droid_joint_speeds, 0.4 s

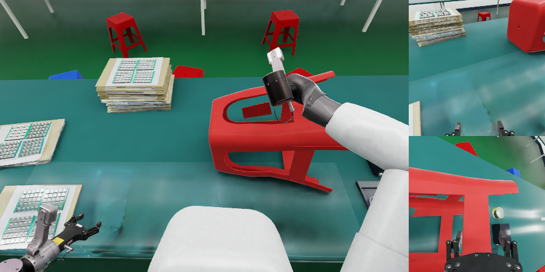R joints 125 25 -127 -74 145 48 -65, 629 -287 384, 60 -51 -62, -8 -81 59, 70. L joints 52 24 -58 -118 -24 25 -58, 261 444 144, 77 -28 -57, -35 -94 -1, 71. Camera -2 8 941, 63 4 -78, 3 -100 -3

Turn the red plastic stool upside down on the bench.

[-0.05, 0.05, -0.02, -0.09, -0.06, -0.09, 0.01, 0.00, 0.00, 0.00, 0.00, 0.00, 0.00, 0.00, 0.00, 0.00]
